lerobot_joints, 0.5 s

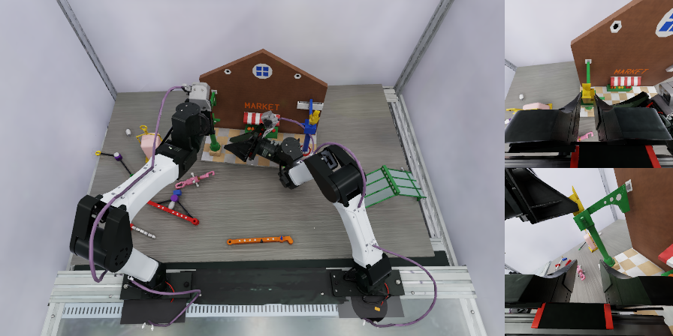R joints 32 135 68 84 -34 39, 416 87 132, 38 89 24, 84 -23 -49, 46. L joints -25 87 62 9 -16 -4, 453 155 234, 96 -12 -26, -12 -99 0, 22. Camera -162 7 966, 50 1 -87, -1 -100 -2
{"right_j1.pos": 31.6, "right_j2.pos": 134.6, "right_j3.pos": 68.0, "right_j4.pos": 83.8, "right_j5.pos": -34.2, "right_j6.pos": 39.1, "right_grip.pos": 54, "left_j1.pos": -24.7, "left_j2.pos": 87.0, "left_j3.pos": 62.3, "left_j4.pos": 9.3, "left_j5.pos": -16.5, "left_j6.pos": -4.1, "left_grip.pos": 25}

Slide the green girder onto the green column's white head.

{"right_j1.pos": 31.6, "right_j2.pos": 134.6, "right_j3.pos": 68.0, "right_j4.pos": 83.8, "right_j5.pos": -34.2, "right_j6.pos": 39.1, "right_grip.pos": 54, "left_j1.pos": -24.5, "left_j2.pos": 88.0, "left_j3.pos": 63.3, "left_j4.pos": 9.3, "left_j5.pos": -16.3, "left_j6.pos": -4.0, "left_grip.pos": 0}
